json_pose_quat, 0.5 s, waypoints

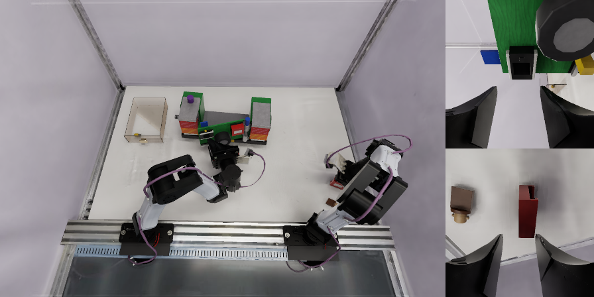R 191 -464 62, 9 23 -97, 93 -37 0, 42. L 309 66 143, 96 26 1, 1 0 -100, 55. Camera -173 12 956, 50 1 -87, 2 -100 -1
{"right": {"position": [0.191, -0.464, 0.062], "rotation": [0.069, -0.821, -0.558, -0.104], "gripper": 0.042}, "left": {"position": [0.309, 0.066, 0.143], "rotation": [0.564, -0.560, 0.426, -0.432], "gripper": 0.055}}

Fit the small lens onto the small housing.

{"right": {"position": [0.198, -0.463, 0.056], "rotation": [0.068, -0.824, -0.551, -0.110]}, "left": {"position": [0.309, 0.066, 0.144], "rotation": [0.565, -0.558, 0.428, -0.432], "gripper": 0.056}}
